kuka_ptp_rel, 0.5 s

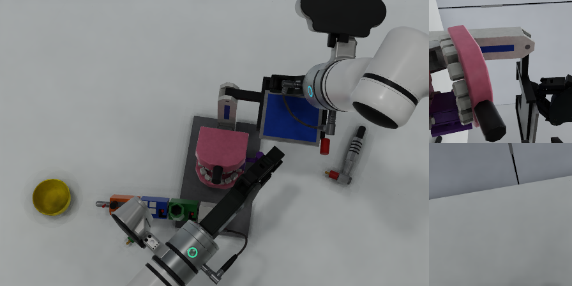R joints 70 81 -140 -76 68 59 65, 477 -86 176, 39 18 -90, -3 -98 -20, 0. L joints -10 -120 151 59 -41 43 -71, 368 -59 169, 75 -66 0, 1 1 100, 20. Camera 91 13 1029, 33 1 -94, 3 -100 0

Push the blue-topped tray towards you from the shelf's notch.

R: PTP_REL {A1 -0.48, A2 -0.50, A3 -0.21, A4 -2.26, A5 -0.92, A6 0.35, A7 1.84}
L: PTP_REL {A1 -0.47, A2 0.42, A3 0.66, A4 0.37, A5 -1.29, A6 0.12, A7 0.72}
L: GRIP(18.5)
